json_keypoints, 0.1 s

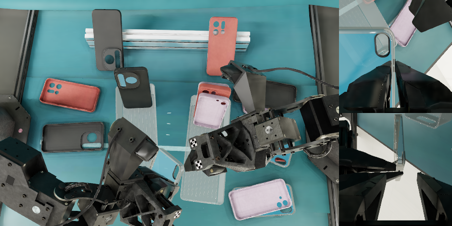R -96 -69 284, -17 66 -73, 17 -71 -68, 34. L -135 -23 246, 18 -67 -72, -56 -67 49, 2. Camera -158 -31 790, 28 3 -96, 4 -100 -2
{"right": {"points": [-75.1, -147.4, 372.5, -100.7, -49.5, 302.6, -91.4, -87.7, 266.3]}, "left": {"points": [-156.5, 57.1, 332.3, -141.5, -30.5, 250.9, -129.2, -15.7, 240.2]}}

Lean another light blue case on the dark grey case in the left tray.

{"right": {"points": [-77.8, -146.4, 373.8, -104.3, -46.6, 306.9, -95.2, -84.3, 269.0]}, "left": {"points": [-156.1, 56.5, 331.5, -140.7, -30.2, 249.4, -129.6, -16.8, 239.7]}}
